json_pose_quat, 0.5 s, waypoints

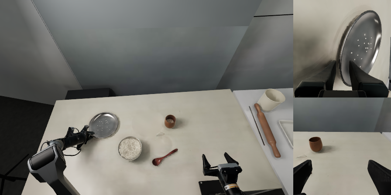R 175 -290 171, 96 2 -27, 1 -100 -2, 100. L 408 374 10, 54 -46 -71, 55 -44 71, 23. Camera -45 33 914, 63 -2 -78, -6 -100 -2
{"right": {"position": [0.175, -0.290, 0.171], "rotation": [0.013, -0.796, 0.001, -0.605], "gripper": 0.100}, "left": {"position": [0.408, 0.374, 0.010], "rotation": [0.350, 0.834, 0.397, 0.158], "gripper": 0.023}}

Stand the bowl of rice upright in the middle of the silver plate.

{"left": {"position": [0.352, 0.349, 0.054], "rotation": [0.289, 0.838, 0.459, 0.062], "gripper": 0.024}}
